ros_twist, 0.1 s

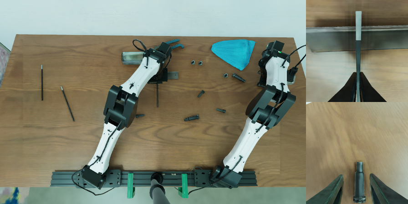R 442 -567 58, -10 -58 -81, -93 34 -13, 36. L 455 -2 37, 8 -7 -99, 0 -100 7, 4. Camera 33 34 909, 34 -2 -94, 0 -100 2

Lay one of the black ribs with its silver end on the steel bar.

right_twist: {linear: {x: 0.000, y: 0.000, z: 0.000}, angular: {x: 0.00, y: 0.00, z: 0.00}}
right_gripper: {position: 0.035}
left_twist: {linear: {x: -0.001, y: 0.006, z: -0.002}, angular: {x: 0.00, y: 0.00, z: 0.00}}
left_gripper: {position: 0.000}
